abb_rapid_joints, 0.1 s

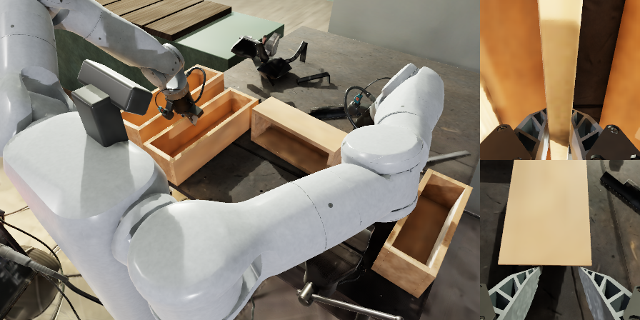R joints 3 -67 -18 -37 42 6 69, 610 -133 127, 16 43 -89, 99 -5 16, 40. L joints -47 -45 81 -104 34 -22 -19, 455 327 64, 34 1 -94, -4 100 0, 14. Camera -103 -355 706, 55 48 -68, 66 -76 0
T_ROB_R: MoveAbsJ [3.3,-67.1,-17.7,-36.6,42.0,6.3,69.0], vmax, fine, tool0;
T_ROB_R: g_MoveTo 40.0;
T_ROB_L: MoveAbsJ [-47.3,-45.1,80.9,-103.8,34.2,-22.4,-18.7], vmax, fine, tool0;
T_ROB_L: g_MoveTo 13.9;

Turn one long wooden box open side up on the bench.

T_ROB_L: MoveAbsJ [-46.3,-45.2,80.7,-103.5,34.5,-21.8,-18.6], vmax, fine, tool0;
T_ROB_L: g_MoveTo 0.0;
